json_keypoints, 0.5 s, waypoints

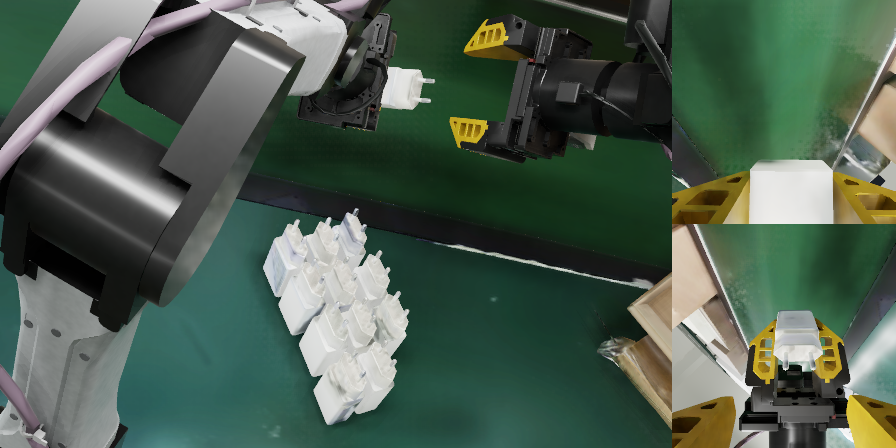R 368 -68 208, 51 57 -64, -78 -1 -63, 55. L 419 8 130, 57 -43 -71, 79 1 62, 34. Camera -173 159 704, 58 -18 -79, 6 -96 27
{"right": {"points": [306.1, -136.0, 285.0, 396.9, -67.6, 231.2, 338.3, -68.2, 184.1]}, "left": {"points": [350.8, 58.8, 214.8, 439.7, 8.1, 146.7, 397.5, 7.3, 113.4]}}

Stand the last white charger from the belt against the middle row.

{"right": {"points": [309.3, -132.8, 279.9, 400.3, -64.5, 226.3, 341.3, -65.1, 178.8]}, "left": {"points": [351.9, 58.4, 217.1, 428.1, 7.2, 139.2, 412.5, 6.8, 126.7]}}
